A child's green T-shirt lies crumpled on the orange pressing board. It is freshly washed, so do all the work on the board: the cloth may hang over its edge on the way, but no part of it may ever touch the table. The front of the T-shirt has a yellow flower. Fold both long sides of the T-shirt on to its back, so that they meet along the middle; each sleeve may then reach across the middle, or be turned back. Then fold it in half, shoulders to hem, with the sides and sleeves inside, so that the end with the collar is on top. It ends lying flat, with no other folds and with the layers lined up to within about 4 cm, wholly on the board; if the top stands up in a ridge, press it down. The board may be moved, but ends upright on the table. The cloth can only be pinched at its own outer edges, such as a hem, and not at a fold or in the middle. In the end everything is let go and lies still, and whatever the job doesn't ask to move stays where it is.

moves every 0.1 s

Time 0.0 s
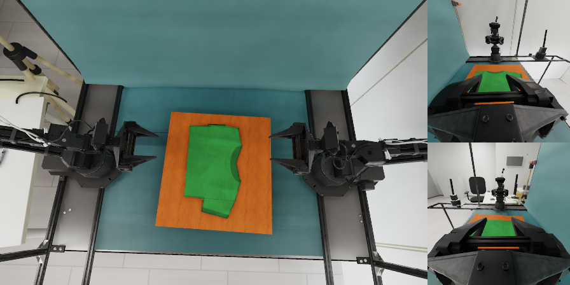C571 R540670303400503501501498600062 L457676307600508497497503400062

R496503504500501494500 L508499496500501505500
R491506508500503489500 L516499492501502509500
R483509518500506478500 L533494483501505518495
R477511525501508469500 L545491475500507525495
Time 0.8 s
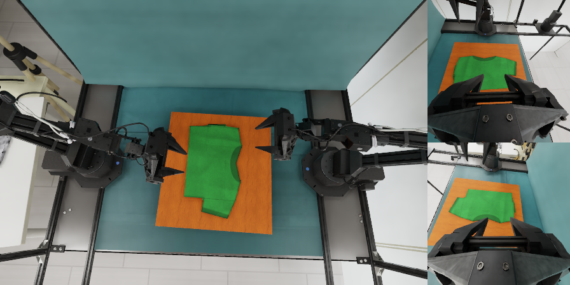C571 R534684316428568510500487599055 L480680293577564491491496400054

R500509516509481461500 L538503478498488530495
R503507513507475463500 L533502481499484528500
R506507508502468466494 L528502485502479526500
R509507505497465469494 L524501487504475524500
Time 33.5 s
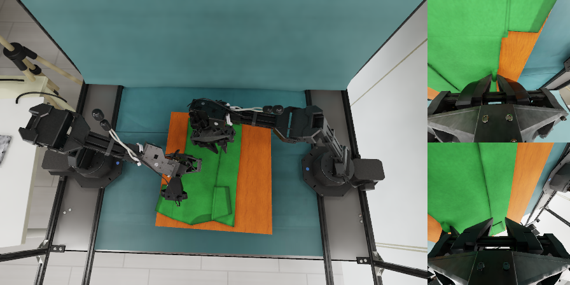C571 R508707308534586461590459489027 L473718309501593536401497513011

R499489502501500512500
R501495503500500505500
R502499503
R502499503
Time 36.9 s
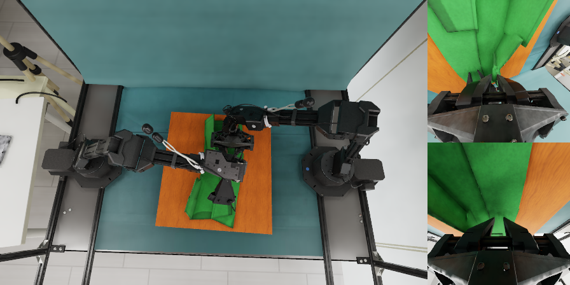C571 R516720308497593464599499489019 L503703306470586541407464510011

L505515496497501501490
L504514496497501501519
L504513496497502501519
L504510496498502500514
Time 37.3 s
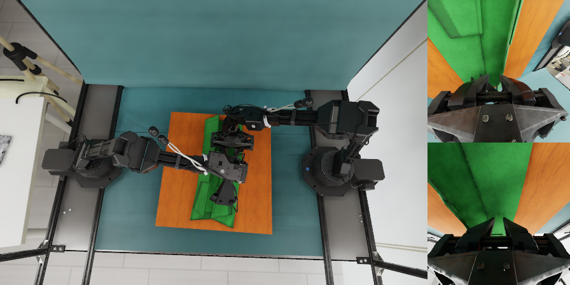C571 R516720308497593464599499488019 L505708306469586539408462511028

L502497498
L500496499
L500496499
L500496499
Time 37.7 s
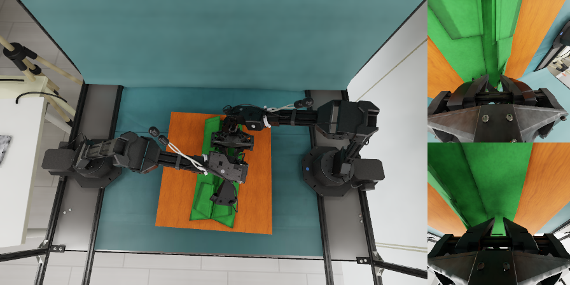C571 R516720308497593464599499488019 L505708306469587539408462511028

L500496499
L500496499
L500497499
L500497500
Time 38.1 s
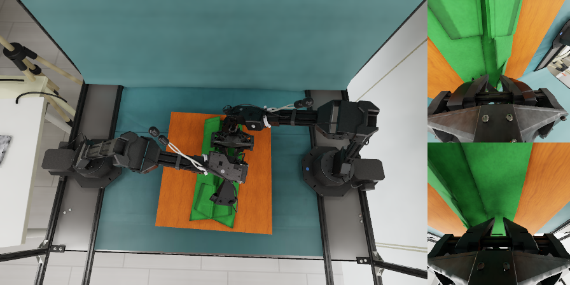C571 R516720308497593464599499488019 L505708306469587539408462512028

L500497500
L500497499
L500497499
L500497499
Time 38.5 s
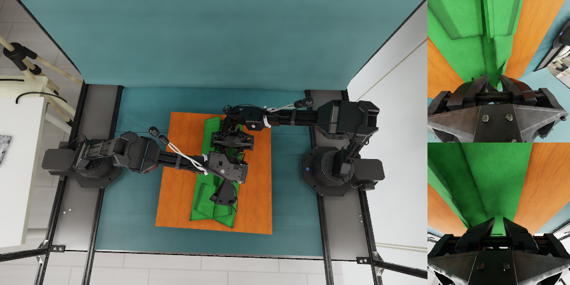C571 R516720308497593463599499488019 L505708306469587539408462512028

L500498500
L500497500
hold
hold
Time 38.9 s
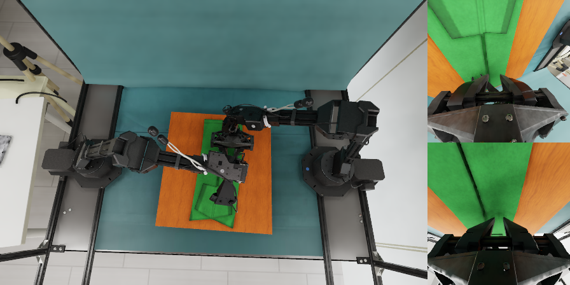C571 R516720308497593463599499488019 L505708306470587539408463512029

hold
hold
hold
R501494501 L499495499500500498500
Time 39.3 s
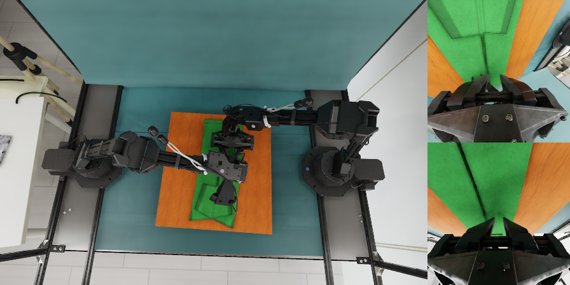C571 R516720308497593463599498488019 L505707306470587539408463512029

R503488502 L499489499499500496500
R511478501 L491480499499500490500
R518469501 L484474499499500486500
R531467498501500502500 L472474498497499481500
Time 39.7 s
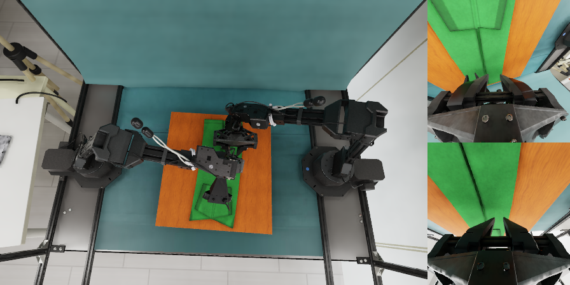C571 R519713307497593463599499490019 L501699306481591538404475511029

R542473494501500501500 L462479499496498479500
R537480483507494505500 L462488491493490477500
R529486473512488508500 L466496482489483477500
R514492457519480513507 L477506467482472477500
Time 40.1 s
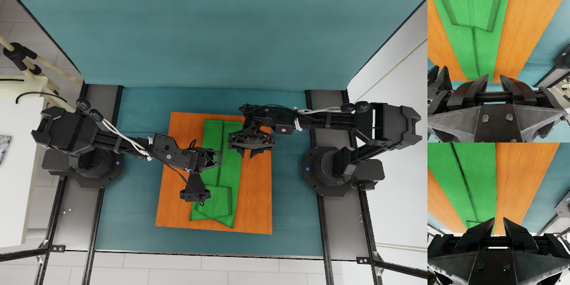C571 R530706302493596473600507498020 L487693303504596528400506495029

R503495447523475516507 L485511457477465477500
R496497442526471518507 L489514452474461478500
R494498443527470519500 L491514449474461478500
R493498444528470519505 L492514448473461478500
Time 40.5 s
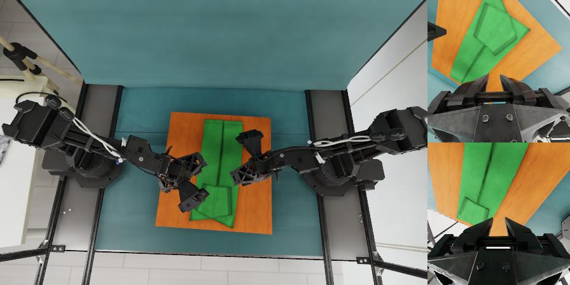C571 R528705283477597499591522535028 L482695287526596506421524443029

R492497445528470519500 L492515449473461477500
R492497445529470519500 L492514450474460477505
R491499445530469519500 L493514451475461477505
R489502446529470519500 L494515452477464478500
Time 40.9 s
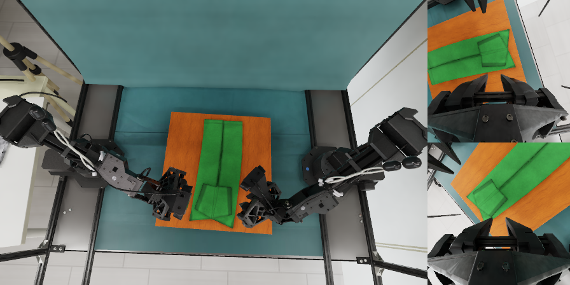C571 R524703264452586518566522571030 L478698270554584497473514405033

R486502448528471519500 L496516454478466478500
R480510459522477514500 L506524463485476483500
R475517470516483511500 L515535471492484488500
R475521485509491507500 L518540484499493495500
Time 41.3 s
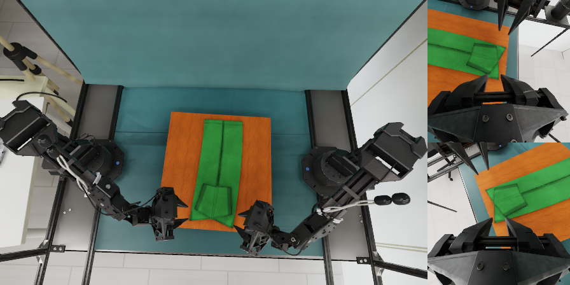C571 R517707251434572523543511590030 L480702257571570501508493401033

R479520494505496503500 L517537492503498499500
R487512499 L512528496504501501500
R492505501 L507520498503501502500
R496502502 L505514499
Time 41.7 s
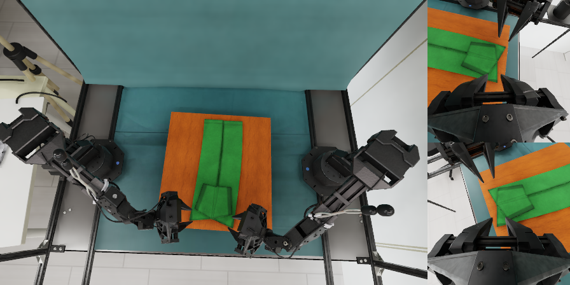C571 R514711250433570523541509591030 L482707256573569502507494400033

R497501501 L505513500
R497501502 L505513500
R498501502 L505513500
R498500501 L504510501
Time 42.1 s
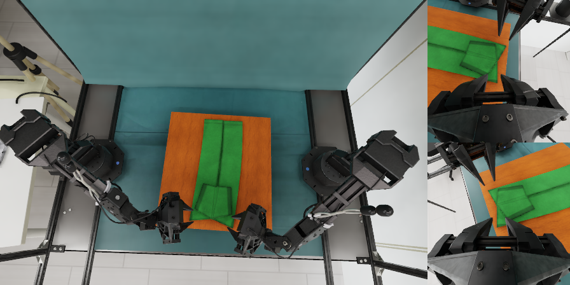C571 R513711250433570523541509591030 L483709256572570502508495400033

L502505501
L501503500
hold
hold
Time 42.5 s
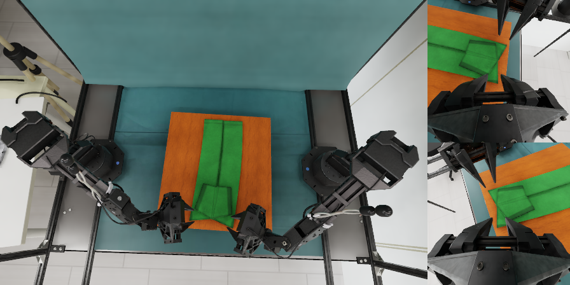C571 R513711250433570523541509591030 L483710256571570503508496400033

hold
hold
R501507499 L500506498
R502512497 L501512496
R502519496500499500500 L500519495
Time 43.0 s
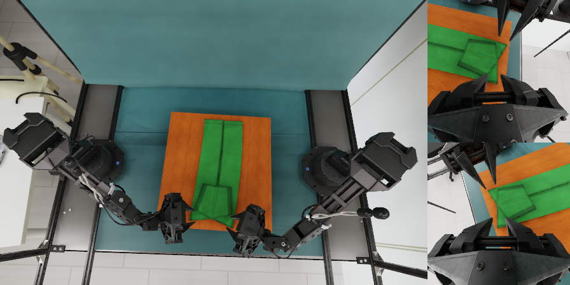C571 R512713250432570523542510590030 L484712255572570503509496400033

R503524497 L500522494
R505522499 L498519495
R505517500 L496516498
R505511500 L494510499
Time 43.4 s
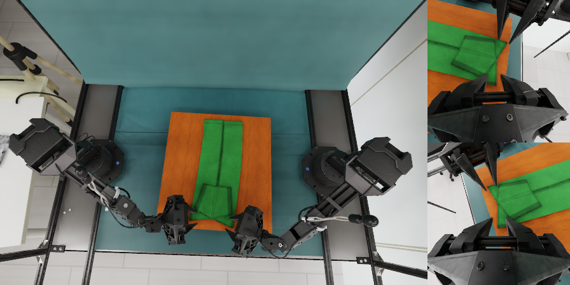C571 R512718249432569523541511590030 L485717254572569503509495401033

R505507500 L494507499
R506506501 L494505499
R506505501 L494505499
R506505501 L494505499
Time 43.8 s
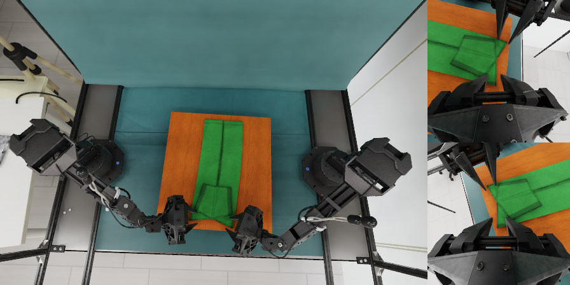C571 R512719250432570523541510591030 L485718254572569503508495400033

R504503499 L494505500
R503501499500499500470 L495504499501500501467
R502500498500499500470 L497502499500500500467
R501500500500499500483 L498501500500499500480
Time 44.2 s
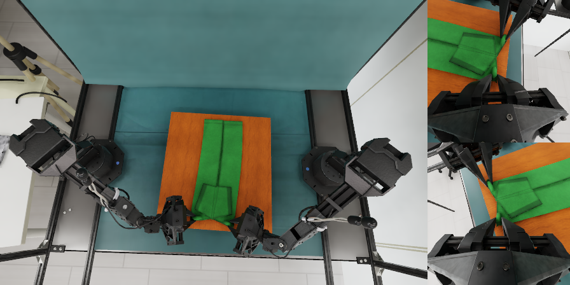C571 R513720249432570523540509591011 L484718254572570503508496400012

R500499500500500500490 L499501500500500500489
R500499500500500500490 L500500501500500500489
R500498500500500500490 L500500500500500500489
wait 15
R500496498 L499496499
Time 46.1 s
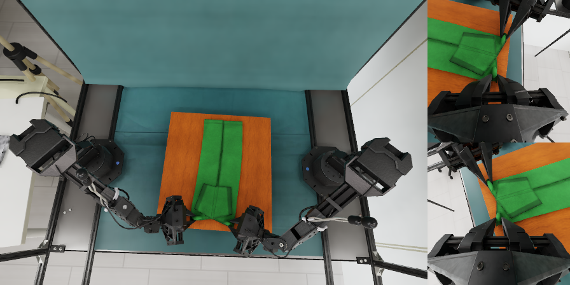C571 R513720249432570523540509591011 L484719254572570503508496400012

R499491497 L499492497
R499485491 L499485489
R498479485 L499476482
R498476483 L500468478
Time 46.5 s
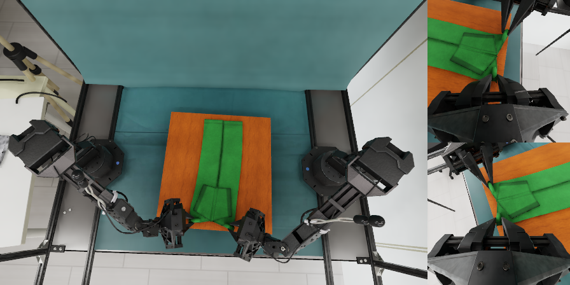C571 R513715246432570523540508591011 L483716251570571505509498400012

R498473484498500500490 L501464479498501499490
R500470498497501500490 L503458495496500499490
R500466511496501500490 L504454509494500499490
R500464523495501499490 L506452521494500498490
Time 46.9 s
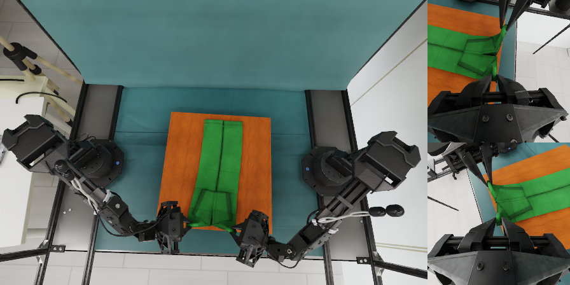C571 R514704245433571520539511592011 L482706250569573502507496400012

R499466531495501499490 L508452530494498498490
R499476530496502499490 L508462526495498498490
R500487523498502499490 L506470519495499498490
R500498513 L505479509497500498490
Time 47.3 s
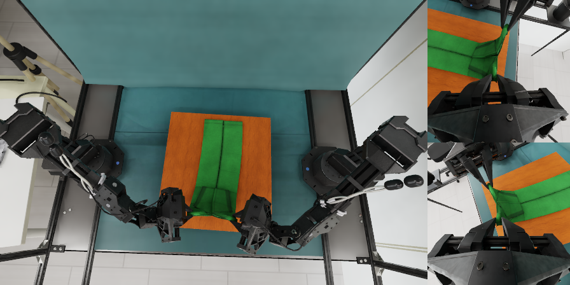C571 R514694253433572517540515590011 L483698257568574500509492401012

R500503507 L504484504498500498490
R500505505 L504487502
R500506505 L504487501498500497490
R500506505 L505487501499500497490
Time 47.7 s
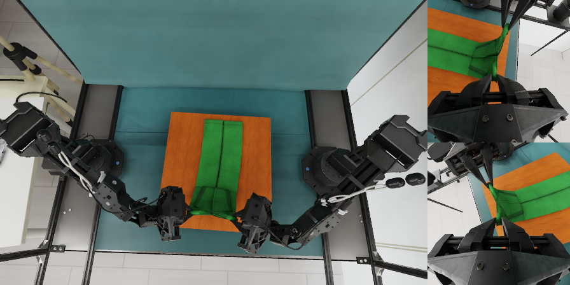C571 R514694253433572517540515590011 L483697258567574500509492401012

R499505504 L505487502499500497490
R499505504 L504490502
R499503502 L503493501
R500503501 L502496500
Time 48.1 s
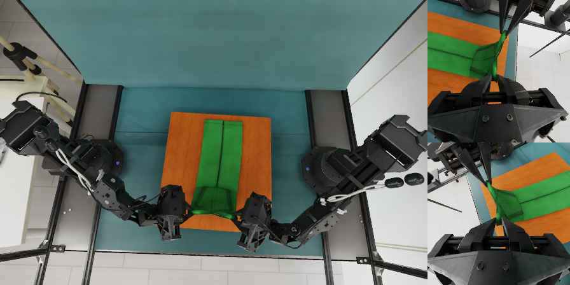C571 R514694254433572518540515590011 L484694258569573499509491401012

hold
R500502500
hold
R500502500
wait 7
R500495506498499499490 L500495506497500501490
R501491512495499498490 L501491512496501502490
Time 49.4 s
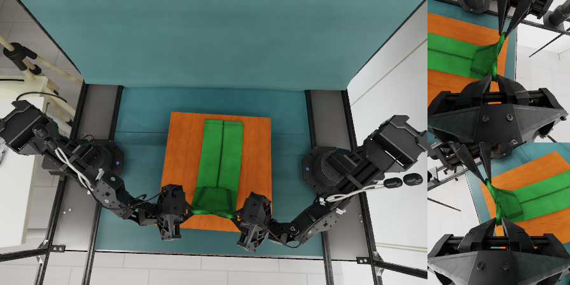C571 R514695255434574517540514591011 L484693259569573498508490401012

R502477527489499497490 L503479527490501503490
R503465537485498497490 L503472537486500505490
R504461548481498497490 L505468547482500506490
R505463552479497497490 L505469550480501506490
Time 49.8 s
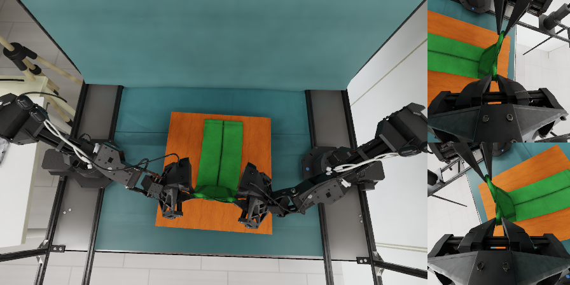C571 R516686268439579503537525589011 L486684272563576485505477403012

R506468554477496498490 L505473552479501506490
R506473554477495499490 L505478553478502506490
R505478554476495499490 L505483553477502505490
R505481553476496499490 L506485553476502505490
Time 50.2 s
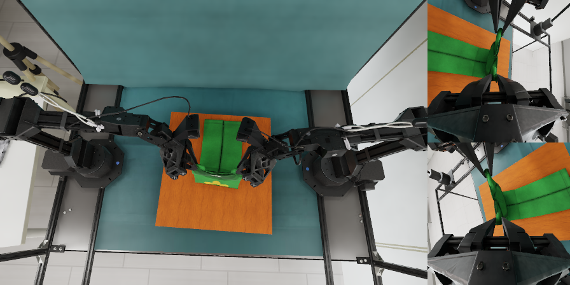C571 R519679288444580479531544584011 L487675293557574465503456410012

R506489554476497500490 L507496554477502505490
R504493554476497502490 L508506555477503505490
R502503555477498503490 L509515556478502504490
R501509555478499504490 L509520557478501503490
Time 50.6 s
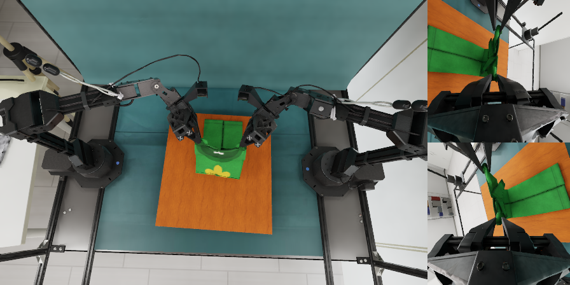C571 R522681311445570455528566570011 L490677316552565445503434425012

R500518553480499504490 L508529554479501502490
R501525551481500504490 L508535553480500502490
R500530547484500504490 L507540547482500501490
R500533545486500504490 L507542544484500501490
